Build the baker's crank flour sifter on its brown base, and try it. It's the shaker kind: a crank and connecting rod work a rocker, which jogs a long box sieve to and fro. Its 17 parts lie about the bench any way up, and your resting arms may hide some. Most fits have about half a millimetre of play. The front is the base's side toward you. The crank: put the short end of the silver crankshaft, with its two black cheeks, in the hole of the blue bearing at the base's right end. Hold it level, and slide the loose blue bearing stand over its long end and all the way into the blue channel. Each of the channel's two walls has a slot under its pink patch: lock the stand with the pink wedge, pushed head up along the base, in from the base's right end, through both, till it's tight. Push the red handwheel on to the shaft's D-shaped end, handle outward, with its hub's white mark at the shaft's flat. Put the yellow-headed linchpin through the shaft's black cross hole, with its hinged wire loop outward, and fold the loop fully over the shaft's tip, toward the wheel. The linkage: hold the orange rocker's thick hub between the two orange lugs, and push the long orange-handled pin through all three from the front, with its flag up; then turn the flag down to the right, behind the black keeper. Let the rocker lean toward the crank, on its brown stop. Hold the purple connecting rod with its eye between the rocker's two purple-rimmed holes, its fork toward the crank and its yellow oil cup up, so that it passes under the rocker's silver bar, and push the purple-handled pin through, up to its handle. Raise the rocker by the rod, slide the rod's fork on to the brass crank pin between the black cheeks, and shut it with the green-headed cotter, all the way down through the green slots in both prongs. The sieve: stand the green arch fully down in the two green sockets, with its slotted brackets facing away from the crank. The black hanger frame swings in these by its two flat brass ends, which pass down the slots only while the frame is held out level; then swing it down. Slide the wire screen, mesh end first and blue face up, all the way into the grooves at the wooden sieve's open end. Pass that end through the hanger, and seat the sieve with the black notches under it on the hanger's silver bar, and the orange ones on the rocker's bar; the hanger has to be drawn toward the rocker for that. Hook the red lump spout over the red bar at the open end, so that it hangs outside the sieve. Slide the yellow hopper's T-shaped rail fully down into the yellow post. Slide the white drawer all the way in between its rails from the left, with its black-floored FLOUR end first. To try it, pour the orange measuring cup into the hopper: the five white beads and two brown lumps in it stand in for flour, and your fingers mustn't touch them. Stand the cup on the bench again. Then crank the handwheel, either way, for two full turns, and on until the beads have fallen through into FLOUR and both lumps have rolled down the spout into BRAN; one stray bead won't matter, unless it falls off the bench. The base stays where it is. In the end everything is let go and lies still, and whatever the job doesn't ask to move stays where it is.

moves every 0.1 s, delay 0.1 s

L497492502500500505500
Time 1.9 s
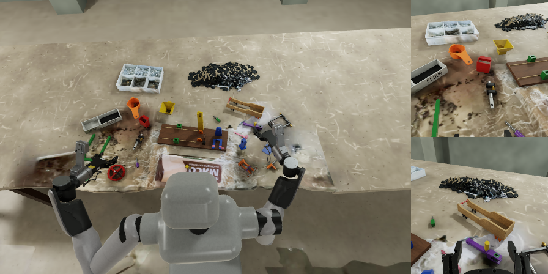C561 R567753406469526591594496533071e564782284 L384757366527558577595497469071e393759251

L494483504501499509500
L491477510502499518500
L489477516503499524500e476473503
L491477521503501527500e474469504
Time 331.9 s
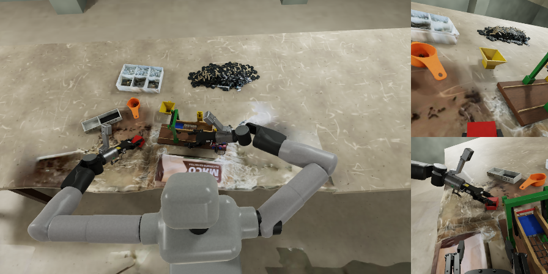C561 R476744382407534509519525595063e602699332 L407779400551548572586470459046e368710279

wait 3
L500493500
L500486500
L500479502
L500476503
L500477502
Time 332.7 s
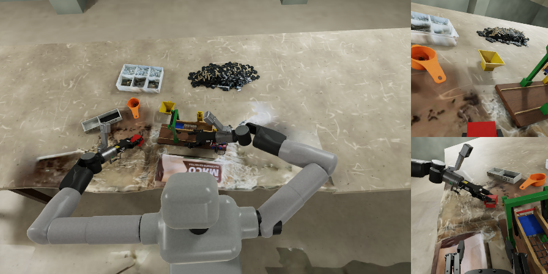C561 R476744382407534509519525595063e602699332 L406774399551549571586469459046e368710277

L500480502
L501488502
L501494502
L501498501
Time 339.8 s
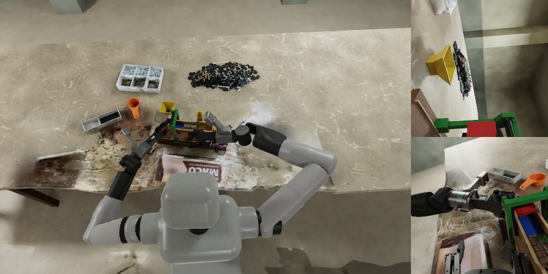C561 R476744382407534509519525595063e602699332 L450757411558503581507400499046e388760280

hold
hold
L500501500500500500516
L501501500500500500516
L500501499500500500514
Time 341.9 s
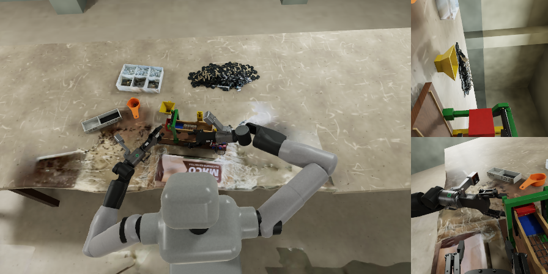C561 R476744382407534509519525595063e602699332 L443757402558504581508400499060e389761269

L489497510505502517486
L490508523506502524490e494495526
L491513536506502528486e497497538
L492514542506503529490
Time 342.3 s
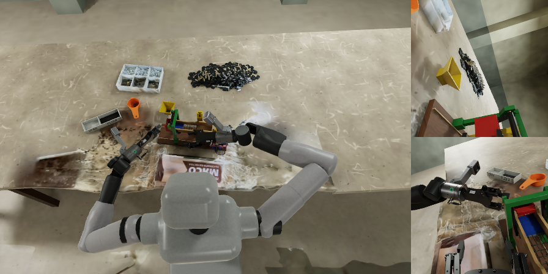C561 R476744382407534509519525595063e602699332 L439759407558516580534406494044e386757275

L490513548506502530494
L487513551505501530500
L488510553504500527491
L488509555504499526491
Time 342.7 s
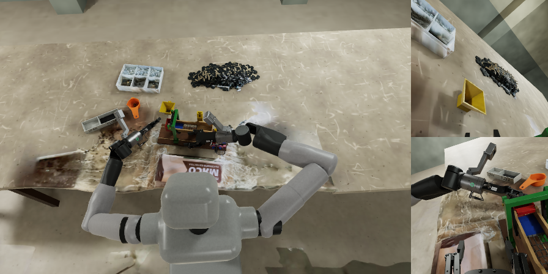C561 R476744382407534509519525595063e602699332 L433767425548535580571430488035e386755293

L495507545503499518486
L503505535501500509490
L504504519500500504494e513502517
L502500507e507503506
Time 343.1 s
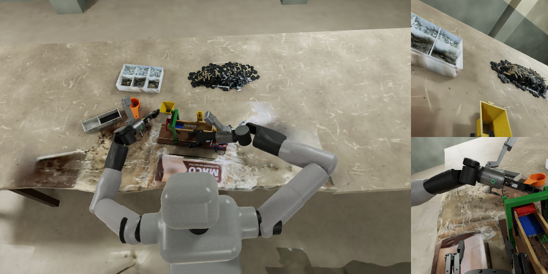C561 R476744382407534509519525595063e602699332 L430770441539543581585448487021e391753308

hold
hold
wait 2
L502503505
L505505509
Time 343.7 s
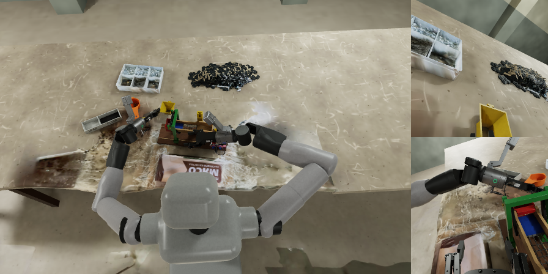C561 R476744382407534509519525595063e602699332 L431771442538543581585449488020e393754310

L509506514
L509506518
L509507518501500499500
L509506517
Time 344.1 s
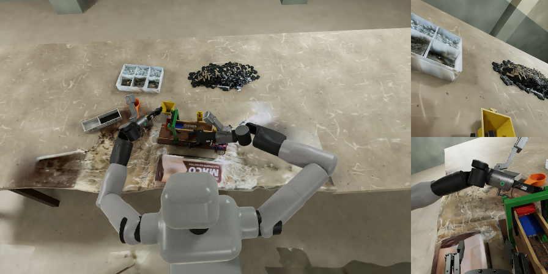C561 R476744382407534509519525595063e602699332 L433774448538543582585448488020e396754314

L507505513501500500490
L506503511501500500490
L505502509500500500493
L505502508
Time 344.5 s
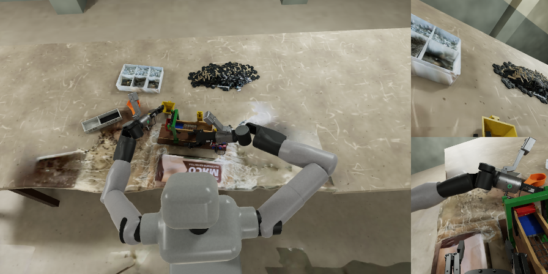C561 R476744382407534509519525595063e602699332 L435776453538543582585448487011e399754318

L503500505
L501499502
L501499502
L502499502
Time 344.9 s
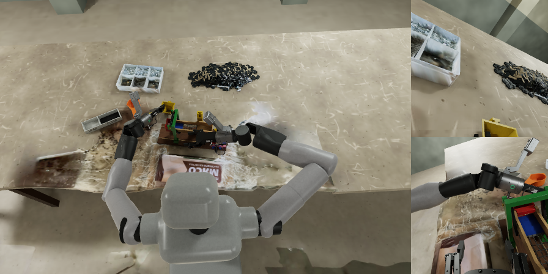C561 R476744382407534509519525595063e602699332 L436777454538543582585448488010e401753320

L502499502501500500491
L501499501501500500491
hold
hold
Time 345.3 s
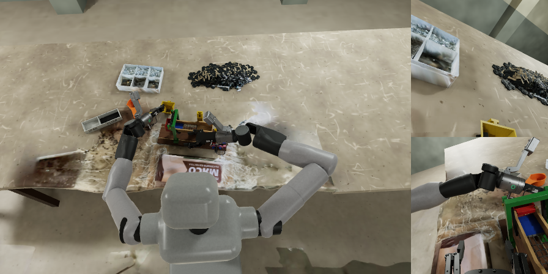C561 R476744382407534509519525595063e602699332 L437777455538542582585448487003e401753320

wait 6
L500493500
L500486500
L500478501
L500473502
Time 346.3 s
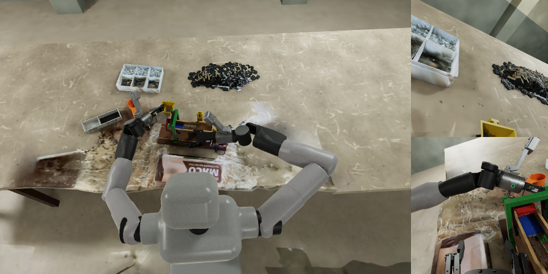C561 R476744382407534509519525595063e602699332 L437775454538543582585449488003e401753320

L500475501
L500479501
L500486501
L500492502
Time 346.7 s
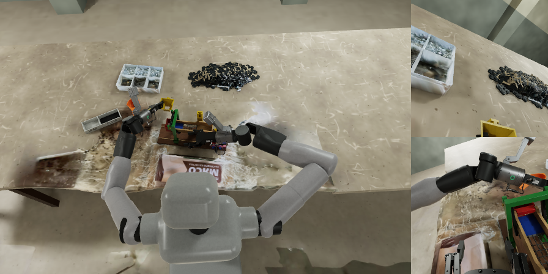C561 R476744382407534509519525595063e602699332 L437768454538543582585449487003e400751321

L499495501
L499496501
L500496501
L500496501
L500496501
L500496501
L500496501
L500496501
L500497501
L500498500
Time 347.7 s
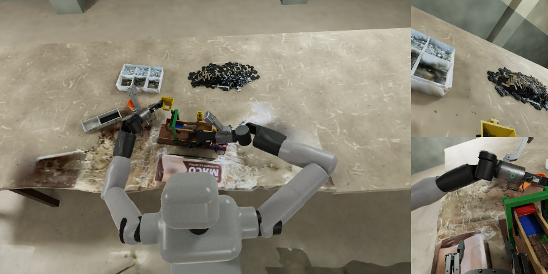C561 R476744382407534509519525595063e602699332 L437767455538543582585449487003e400751321

hold
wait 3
R511496501500501497500 L502487498
R521491503499501494500 L505475497502499500498
R537487507497503489500 L513455493505499500498
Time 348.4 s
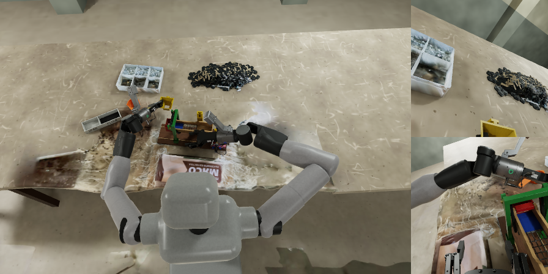C561 R478744381408538509520525595063e604698330 L437764454538543582585448488003e400751321

R549488511495505485500 L519447488506499500498
R554486513494507485500 L527442482507499500498
R554487512494507486500e512499480 L532442477506499499498e516510503
R543489509494506489500e509503486 L538445471505500498498e522513505
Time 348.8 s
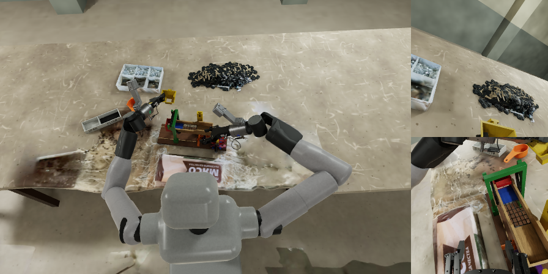C561 R498741385419558510531528591063e609694322 L444743449535537586586450487003e401752322

R532490508495506493500 L540448468505500497498
R516495504498503497500 L544458463503500497498
R505496503 L546464459501500497498
L548478453497502497498
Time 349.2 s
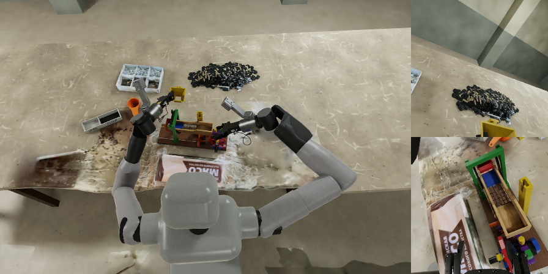C561 R508738387425565512539530587063e611694319 L460725436534533588585448487003e410756324

L549489450495503498498
L544508453494503500498
L540523456492503502498
L526531470493502502498
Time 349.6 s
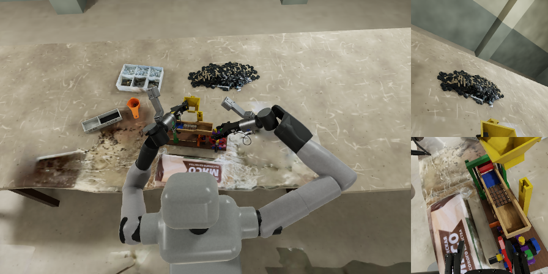C561 R508738387425565512539529587063e611694319 L477724418536539585584446489003e418759326

L517529482497502501498e490507489
L506519492e486502492
L501508497
hold
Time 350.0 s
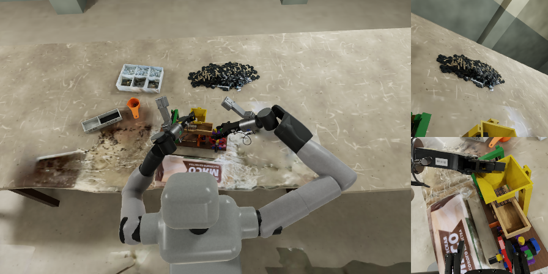C561 R508738387425565512539529587063e611694319 L483733411537544582584447490003e417762323

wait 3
L500504500
L499509500
L500508499
L500504499e493498499
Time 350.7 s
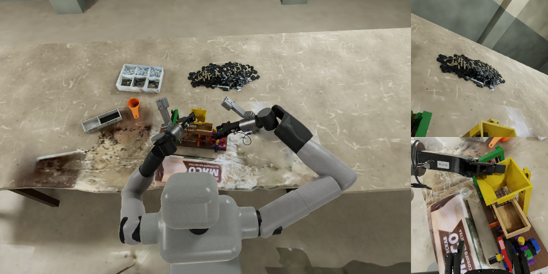C561 R508738387425565512539529587063e611694319 L483735411537544582584447490003e416762322

Le494496501
hold
hold
hold
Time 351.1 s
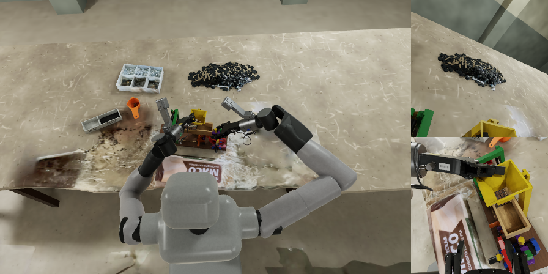C561 R508738387425565512539529587063e611694319 L483735411537544582584447490003e415761322

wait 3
L500501500
L500503500
L500504500e488494500
L500504500e486491501
L498503501
L499504500
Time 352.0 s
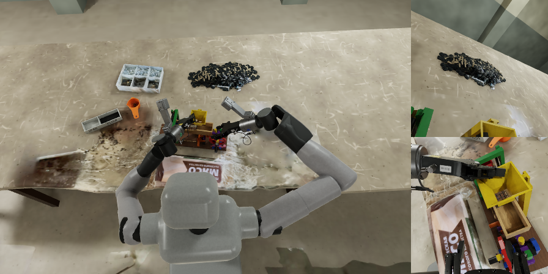C561 R508738387425565512539529587063e611694319 L483736411537544582584447490003e411760322

L499505500
L500504500e491494500
L500503500e491494501
hold
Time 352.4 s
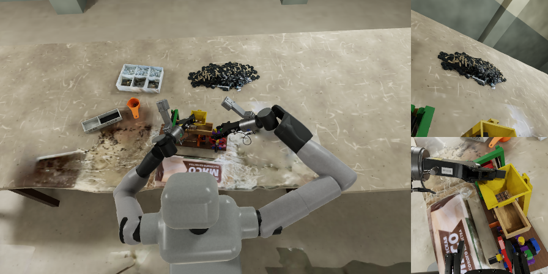C561 R508738387425565512539529587063e611694319 L483738411537544582584447490003e410759321

hold
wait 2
L500502500
L500504500
L500506500
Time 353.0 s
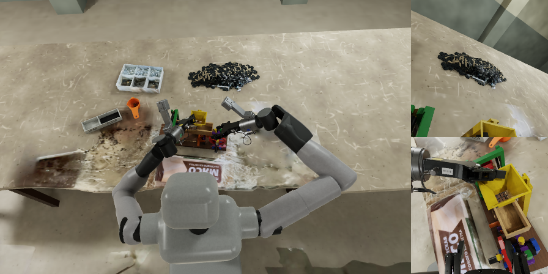C561 R508738387425565512539529587063e611694319 L483738411537544582584447490003e408758321

L500507500e492496499
L500507500e491495499
L500506500
L500504500
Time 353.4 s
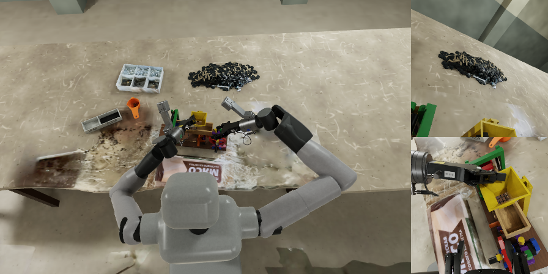C561 R508738387425565512539529587063e611694319 L483740411537544582584447490003e406757320

L500505500
L500506500
L500507500e492495499
L500507500e491494499
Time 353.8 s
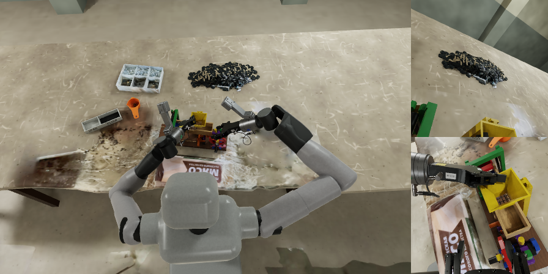C561 R508738387425565512539529587063e611694319 L483741411537543582584447490003e406757320

L500506500
L500505500
L500504500
L500504500
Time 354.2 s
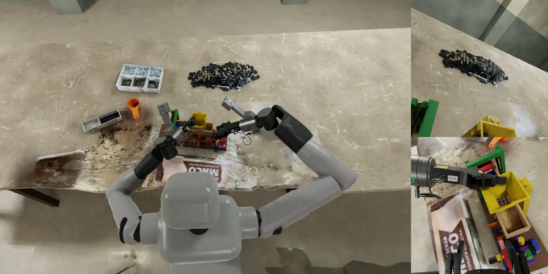C561 R508738387425565512539529587063e611694319 L483742411537543582584447490003e404756320

L500503500
L500502500
L500502500
L500502500
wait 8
L500501500500500500516
L500500500500500500516
L499499500500500500513
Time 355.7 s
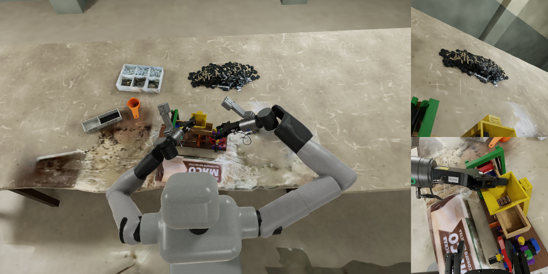C561 R508738387425565512539529587063e611694319 L483743411537544582584447490010e403756319

L499498499
L497496495
L495494491e490493499
L493491488e487492497
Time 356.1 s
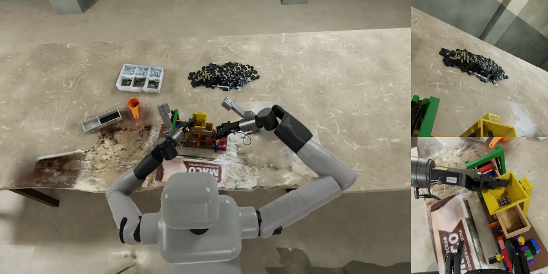C561 R508738387425565512539529587063e611694319 L483743410537544582584447490018e403756319

L491489486
L491488484
L491488484
L494492490
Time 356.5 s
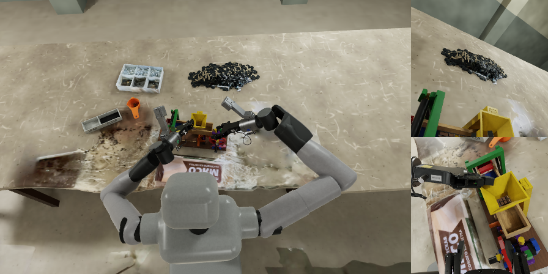C561 R508738387425565512539529587063e611694319 L480740404537544582584447490018e398754317

L497496497e494494500
Le495494501
L500498500
L500498500
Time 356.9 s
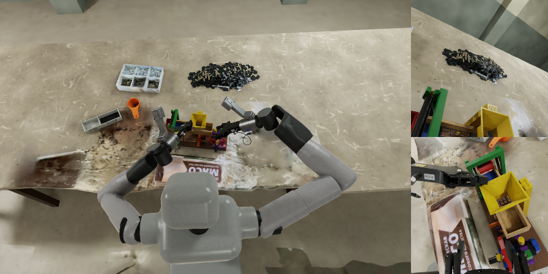C561 R508738387425565512539529587063e611694319 L479739402537544582584447490018e396753316

L500498500
L500498500
L500498500
L500498500
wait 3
L492493500500499501500
L484486501499499501500
L466480509499497503500
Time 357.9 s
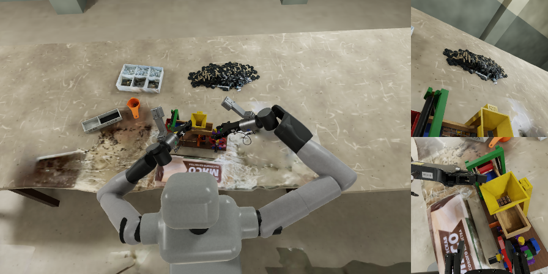C561 R508738387425565512539529587063e611694319 L477737402537545582585447491018e395751316

L451479516498495505500e473469496
L438482521498493506500e468465490
L431485523498492507500
L430492521497492507500
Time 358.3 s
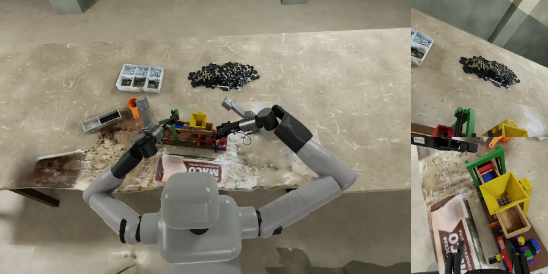C561 R508738387425565512539529587063e611694319 L458731406529550581588453498018e386741314

L430495519496492507500
L429500517496492507500e479476480
L429502516496492507500e481478479
L428508512495492507500
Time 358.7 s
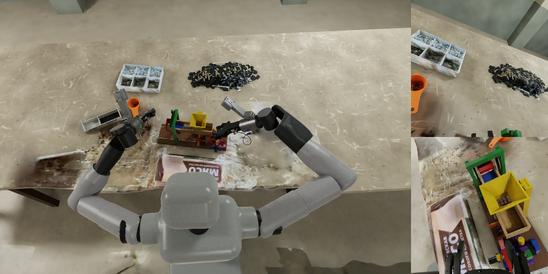C561 R508738387425565512539529587063e611694319 L431730413516557580592462509018e378733307

L430511510496492506500
L430514508496492507493
L430518506495492507493
L431520504495492507495
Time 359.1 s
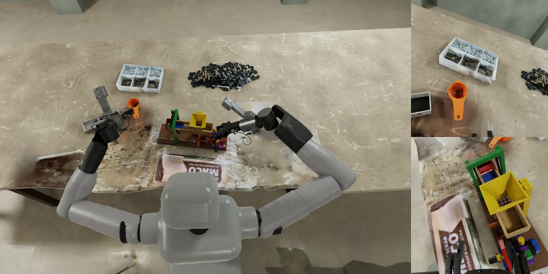C561 R508738387425565512539529587063e611694319 L403734416502563578594472520014e373728299

L431523502495492507500
L433526499495493506500
L434529497495493506500
L435532495494492506500
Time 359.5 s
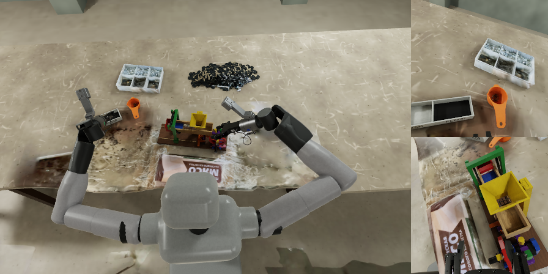C561 R508738387425565512539529587063e611694319 L377742416489567574593482531012e371725294

L437535493494493506500
L438537492495494506500
L438540490495493506500
L444541491495493505500
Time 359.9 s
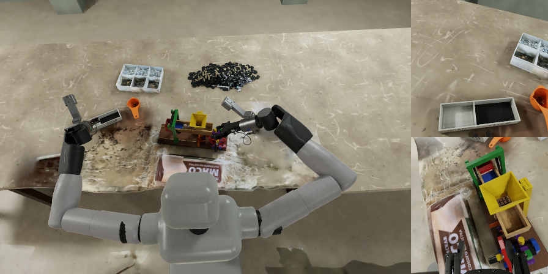C561 R508738387425565512539529587063e611694319 L352755413476570568591492540012e370725291

L450541492495495504500
L464535497497497503500
L474530501498497502500e505513508
L489518501e504510507
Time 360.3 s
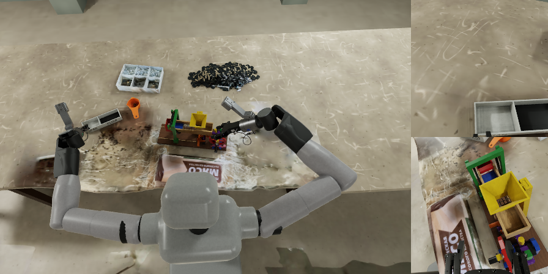C561 R508738387425565512539529587063e611694319 L334768411468571563589500546012e371726291

L498508500
hold
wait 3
L498505503
L496509506
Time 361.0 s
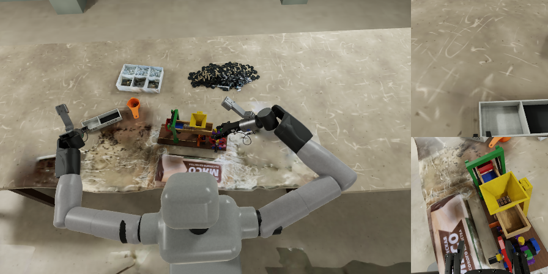C561 R508738387425565512539529587063e611694319 L332772412467571562588500547012e372729293

L495515510501499500500
L494517512
L495517512
L495514511
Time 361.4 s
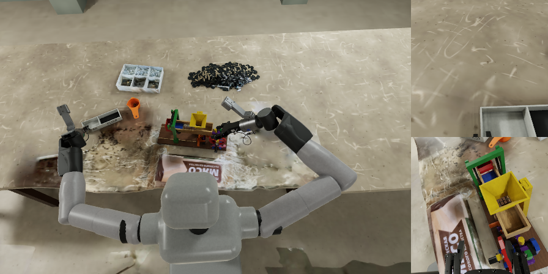C561 R508738387425565512539529587063e611694319 L329777415467571562588500547012e374731297

L496511510
L496510508
L497508507
L497507505
